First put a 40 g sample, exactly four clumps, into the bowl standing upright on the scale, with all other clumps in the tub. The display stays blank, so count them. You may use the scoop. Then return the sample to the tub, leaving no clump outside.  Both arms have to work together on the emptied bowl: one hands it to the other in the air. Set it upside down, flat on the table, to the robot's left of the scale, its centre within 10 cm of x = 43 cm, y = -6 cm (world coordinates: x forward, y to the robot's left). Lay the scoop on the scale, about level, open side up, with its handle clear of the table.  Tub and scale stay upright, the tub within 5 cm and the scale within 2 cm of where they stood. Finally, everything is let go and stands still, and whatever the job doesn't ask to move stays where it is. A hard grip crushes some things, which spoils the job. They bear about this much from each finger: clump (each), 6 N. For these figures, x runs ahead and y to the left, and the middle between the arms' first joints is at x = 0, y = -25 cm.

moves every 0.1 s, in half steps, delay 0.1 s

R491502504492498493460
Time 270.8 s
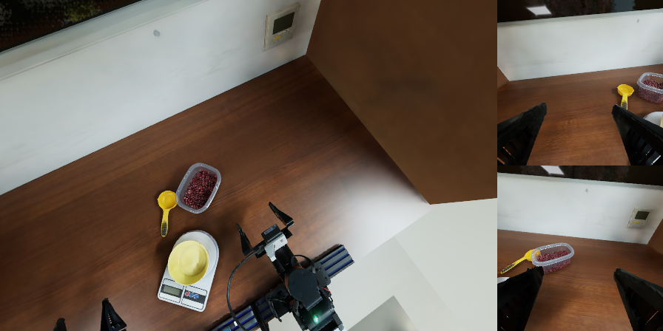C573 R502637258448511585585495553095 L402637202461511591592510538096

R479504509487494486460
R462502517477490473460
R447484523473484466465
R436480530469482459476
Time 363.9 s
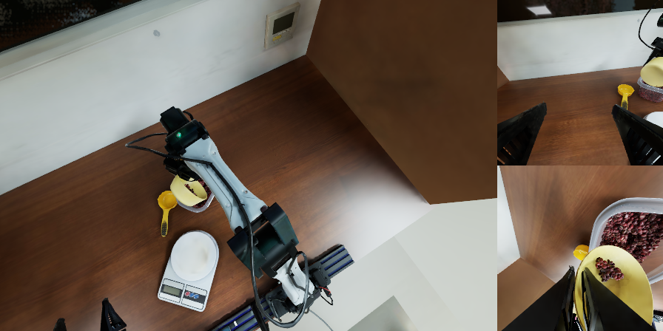C573 R446651288449584483582542460008 L402637202460511591592510539096

R497450498478492545493
R498456499478494543493
R500468500476494542493
R502480501473494538493
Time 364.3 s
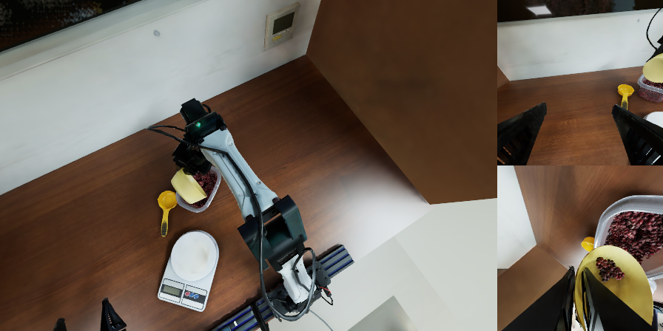C573 R447646290434571475572552455008 L402637202460511591592510539096

R503488499473494535493
R498486499477494531493
R495478501486494529493
R490472501494494522493
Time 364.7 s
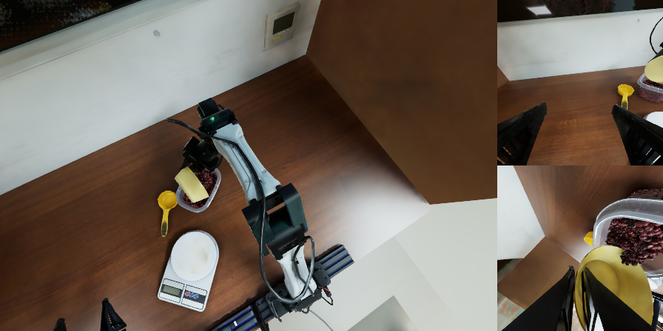C573 R449648291426559466567553447008 L402637202460511591592510539096

R487470502499496518493
R489470503504496514493
R489474503503498511493
R491476504504498509493
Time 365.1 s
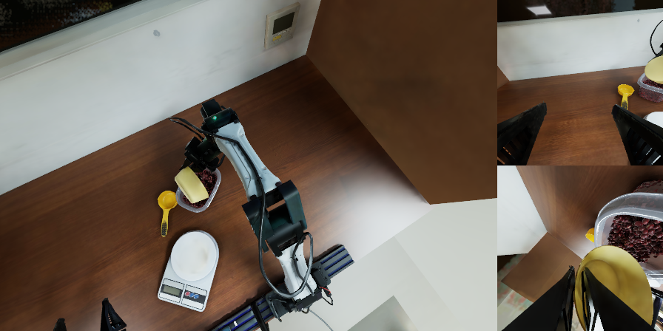C573 R449647291424555464565555447008 L402637202460511591592510539096

R494480503502498508493
R495486501
R498494499
hold
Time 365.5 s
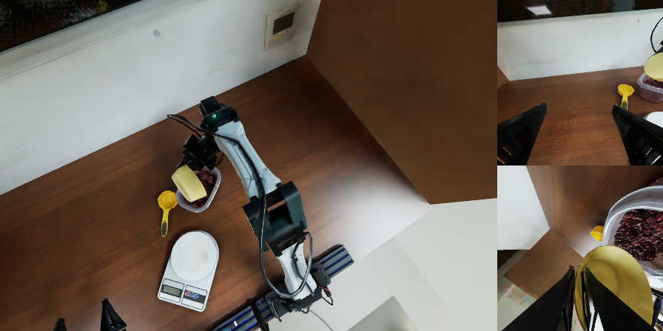C573 R448644291423552464563558449008 L402637202460511591592510539096

hold
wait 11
R498486492502502501493 L506496510500506493500
R496470484505502503493 L510494519500512484500
R494448466509506505493 L521488535499522469500
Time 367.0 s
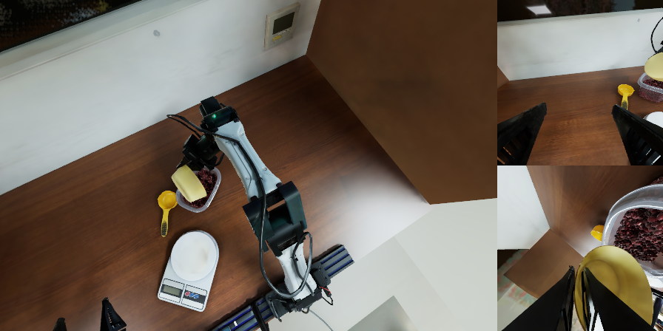C573 R448646291423552464563557448008 L402638203462514591592509538096

R490414453516506509493 L531472546503530460500
R487396435518508513493 L540464555507536453500
R481404422520508514493 L545464558507540448500
R481432410515510511493 L548466560506542446500
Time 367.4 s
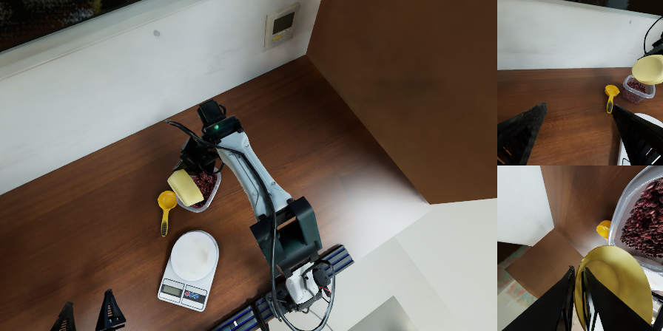C573 R446635284418550473556569454008 L405636211478521595596489525096

R483452407509512508493 L550464561505542443500
R484464408508514507493 L549460559505542443500
R488466410509514508493 L550460557505542443500
R490468418509516505493 L548460556507544444500
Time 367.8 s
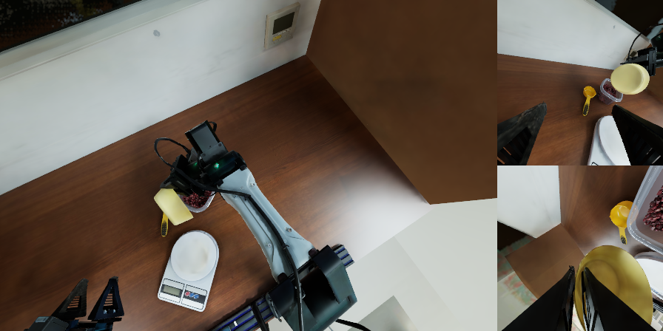C573 R442630271413545480549577460008 L410634221502525597592462508096

R491472428509516505493 L549460554505544443500
R493476448507514504493 L549462554504544442500
R497482461503514502493 L549460551502544441500
R500486479502512501493 L550462550501544443500
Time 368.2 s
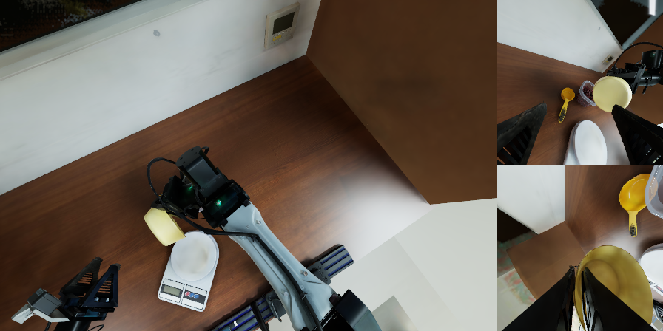C573 R440628261411543485545580461008 L415629232525518595578439491096

R502486489502508501493 L551466548498544443500
R503482495503506502493 L550472541497540450500
R501482494505504503493 L546476532496538456500
R501482494505504503493 L539480520495530465500
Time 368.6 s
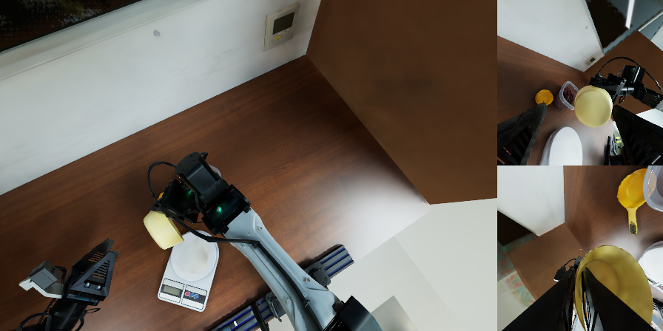C573 R440628260411544486545579459008 L419626240544508590559422478096

R501482494505504503493 L530484515495524472500
R501484494505504503493 L525488508497518482500
R500490496 L519490504497514489500
L516490500499510495500
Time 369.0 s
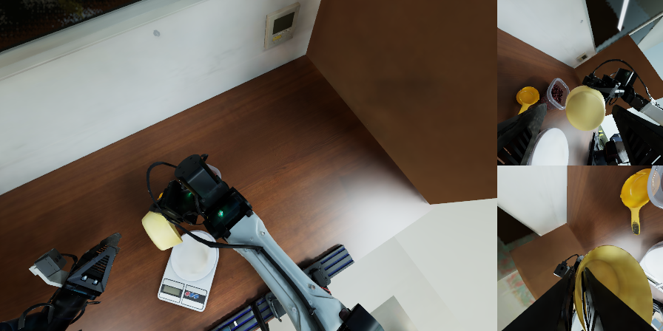C573 R440626259410543489543581460008 L421625241550504587549416476096

L513490501502508497500
L512490503501508498500
L513492501501508498500
L511496502500506500500
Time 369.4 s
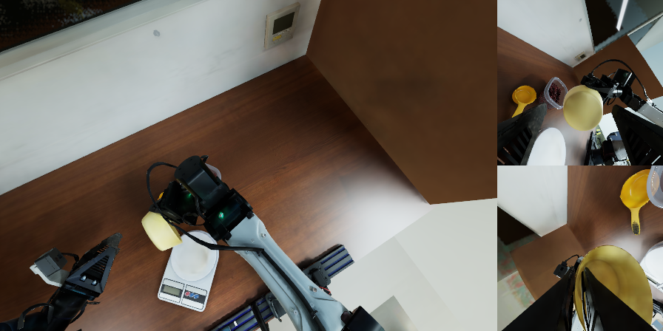C573 R440626259410543490543581460008 L423623242552503585547416474096

L506500501
hold
hold
hold
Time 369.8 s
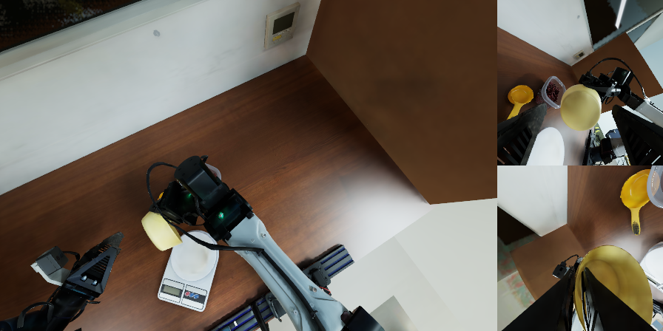C573 R440626259410543490543581460008 L423623242554503584546415474096

hold
L515504511
L531508523
L543512537
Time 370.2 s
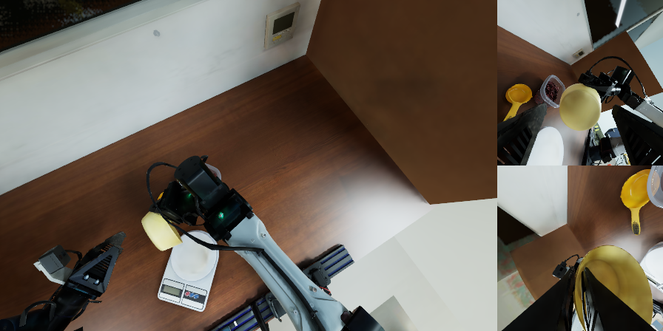C573 R440626259410543490543581460008 L427624243556504583545415473096

L543510546502494501500
L536508549503490499500
L532508549503488499500
L520508542500486500500
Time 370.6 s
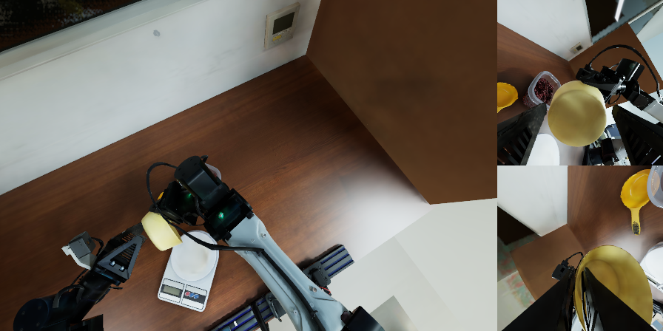C573 R440626259410543490543581460008 L437627249558504581545415471096

L510506534500488500500
L496498523502488501500
L489498515503490499500
L489496507503490499500
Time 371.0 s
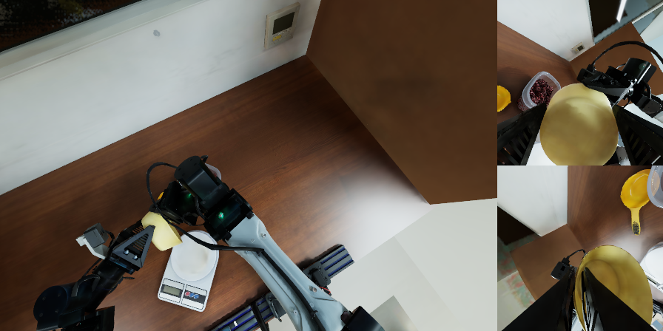C573 R440626259410543490543581460008 L439628253556504582546415473096

L490498506503492499500
L493498505500494500500
L493498505
L494500503
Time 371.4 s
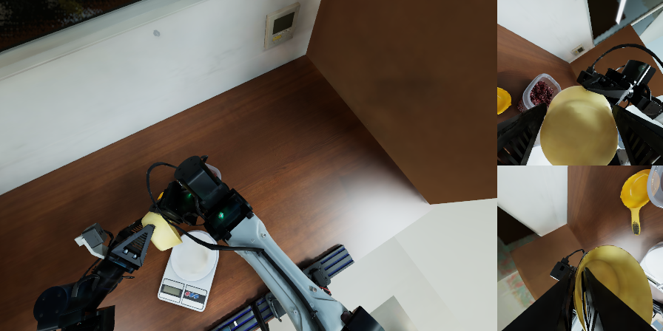C573 R440626259410543490543581460008 L439628253555504583546416473096

L495498501
hold
hold
hold
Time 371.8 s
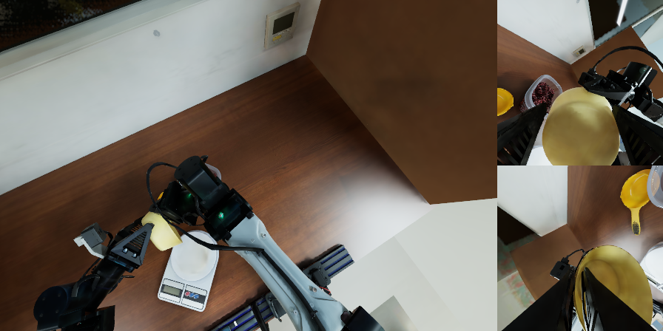C573 R440626259410543490543581460008 L438628253554504584547415474096

hold
L500496500503500499495
L500496500503500499495
L500496500503500499490
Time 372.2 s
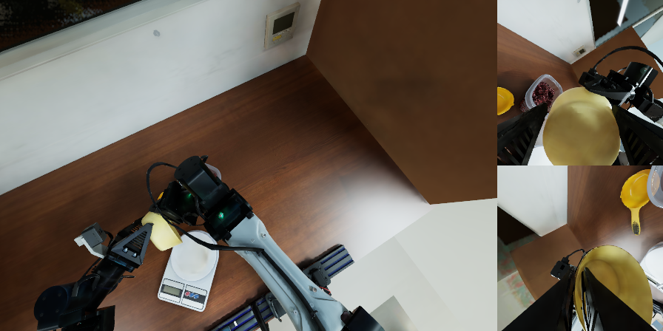C573 R440626259410543490543581460008 L438628253554504584546415474091

L500498500502500501490
L500502500500500500490
L500502500500500500490
L498502499500500500495
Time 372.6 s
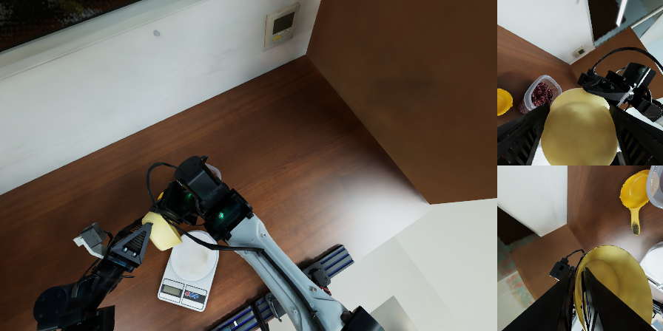C573 R440626259410543490543581460008 L438627253554503584546415474086

L500502500500500500495
L500502500500500500495
L498502499500500500505
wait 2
R500498500500498500527
R500498500500498500527
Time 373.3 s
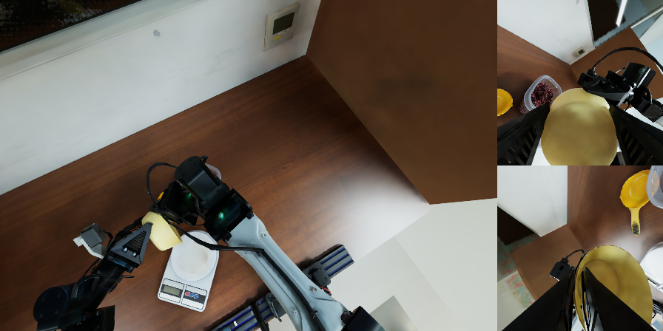C573 R440626259410543490543581460012 L438627253554503584546415474086

R499498502500500500519
R500500504
R501500505
R501500505
R513502521
R527502537
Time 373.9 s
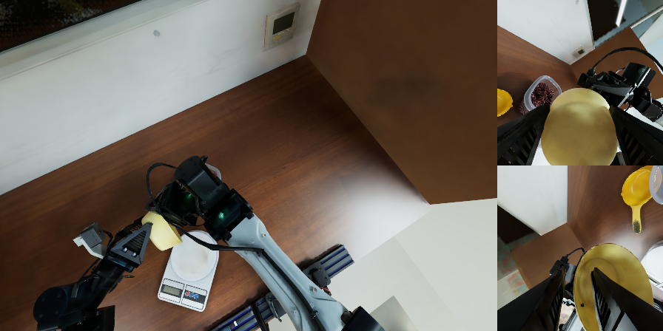C573 R440626259410542488543581460034 L438627253554503584546415473086

R534500550504500498500
R536498558505498499500
R520510546510494490511 L487498486
R509524533513494482511 L473494475
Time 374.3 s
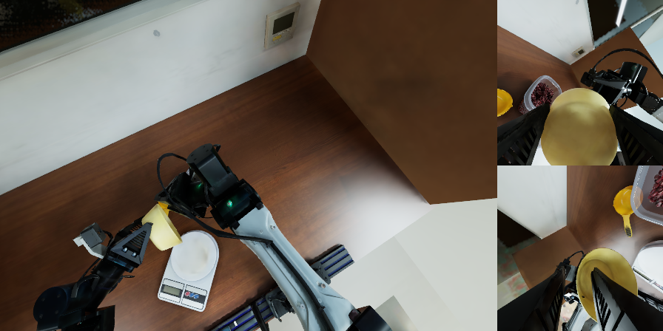C573 R447625266412546490546578458039 L438627253554503584546415474086

R492532518518492473505 L457498470494498506500
R483538513525494466500 L449492468490498513500
R477546512526494460500 L442496476485498526500
R474550508528496456500 L435498488483498537500
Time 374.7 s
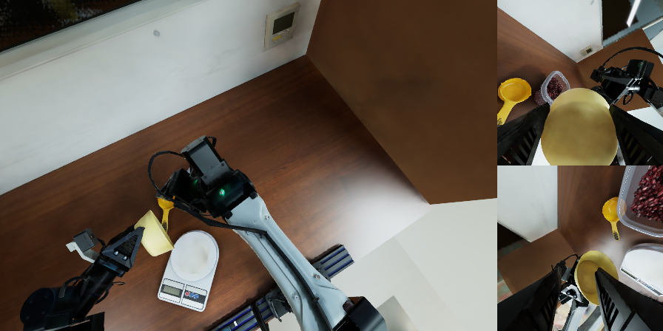C573 R446628265421560488559572465044 L430634248551518584547412490086

R478554515529498454500 L418494501482500552500
R479556516528498452500 L405492505480500562500
R481556517526500451500 L393494509480500570500
R481556517526500451500 L384508516477500575500
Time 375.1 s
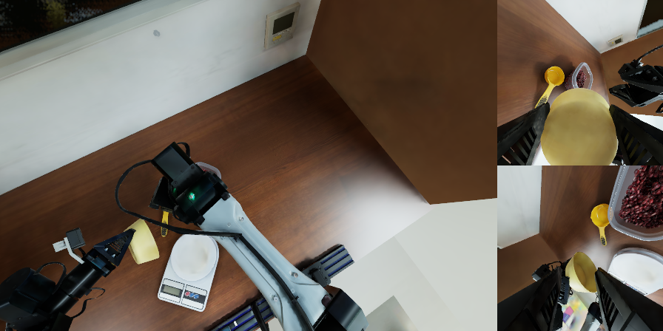C573 R442633263437577492576560475044 L417639246545548575562423513086

R483554518528500452500 L378530515467498573500
R483554518528500452500 L376542511461496572500
R485554517526500451500 L370540508459494571500
R485556517526500451500 L368540504454492571500
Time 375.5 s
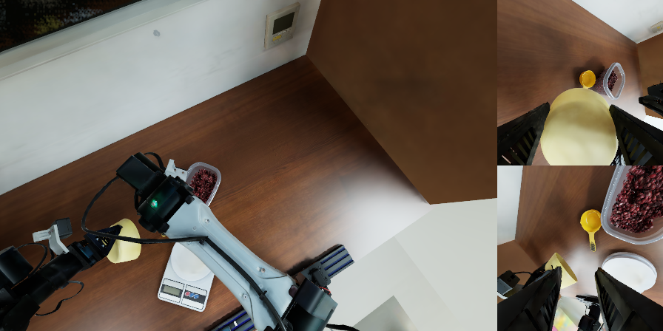C573 R439638261456590499589543482044 L401647247526576560582450529086

R484554519526500451500 L373538500455492566500
R485554517529500450500 L378536499455492562500
R485552517528500452500 L396538495462492554500
R485552517528502452500 L411540494467492545500
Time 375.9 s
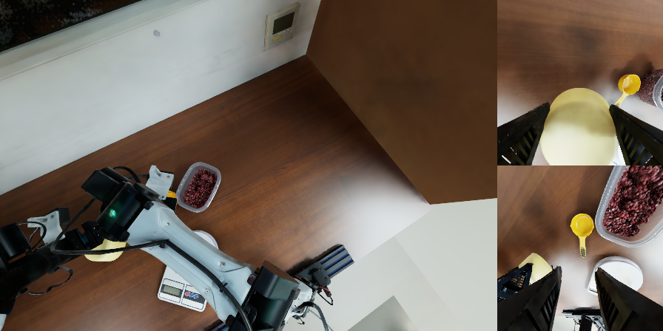C573 R435643260478597507597522490044 L385655247500592540590482540086

R481560517526504455500 L438546492476494533500
R476568514526504460500 L456548493484496523500
R476576509520504470500 L472538496491498516500
R478580506517504480500 L485538489492500509500
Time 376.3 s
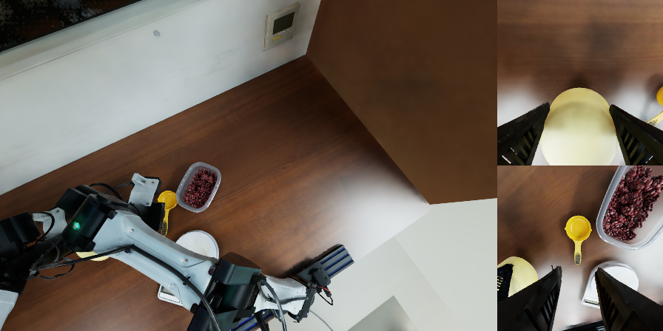C573 R431651259497599516600504493044 L377662248488594532590496543086

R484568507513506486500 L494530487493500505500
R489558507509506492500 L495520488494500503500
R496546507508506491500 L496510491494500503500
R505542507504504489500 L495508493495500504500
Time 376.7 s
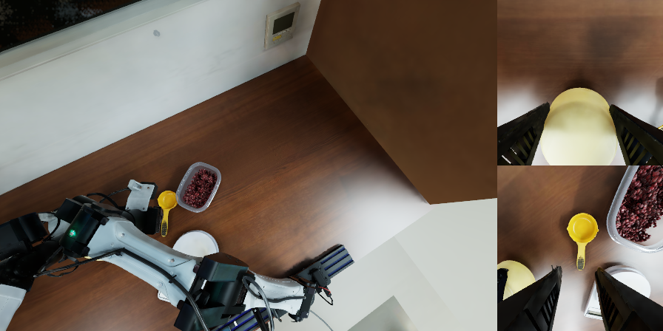C573 R428655258498598519600503493044 L377665247488594531590497543086

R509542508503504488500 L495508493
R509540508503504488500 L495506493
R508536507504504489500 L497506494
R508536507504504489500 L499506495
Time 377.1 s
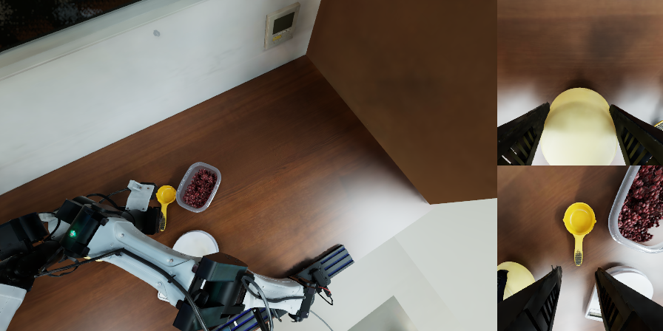C573 R428657258500598519600502492044 L377665247486594530590499543086

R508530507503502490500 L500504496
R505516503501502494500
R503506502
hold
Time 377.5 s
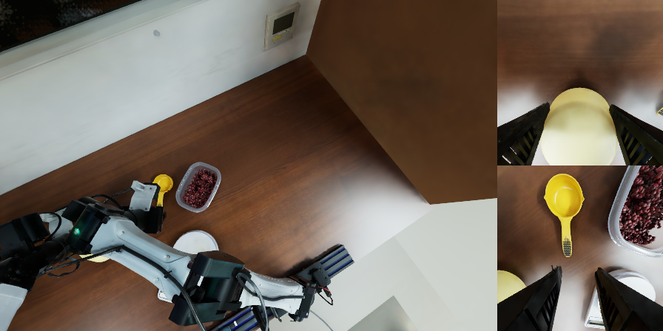C573 R429660259504598520600498491044 L376666246486594529590500543086

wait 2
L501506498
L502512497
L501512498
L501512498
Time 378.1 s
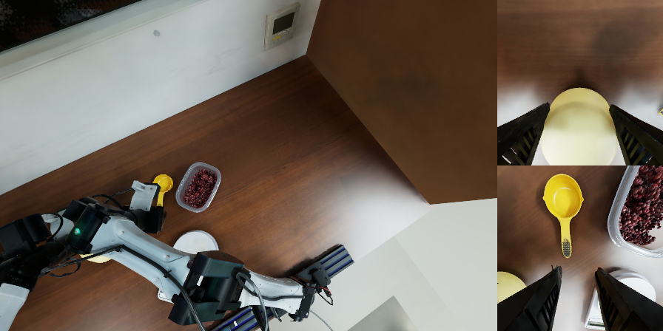C573 R429661259504598520600498490044 L377667245486595529590500543086

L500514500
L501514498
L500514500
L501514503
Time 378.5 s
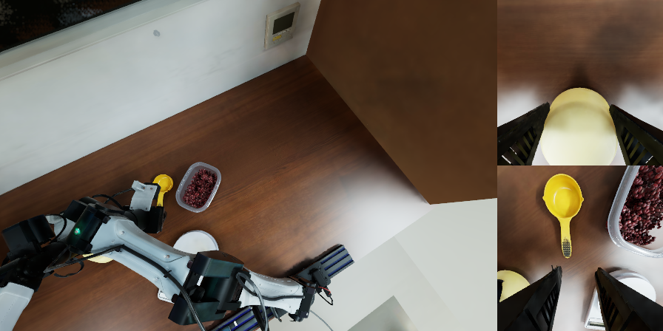C573 R429661259504598520600498490044 L377669245486595529590500543086

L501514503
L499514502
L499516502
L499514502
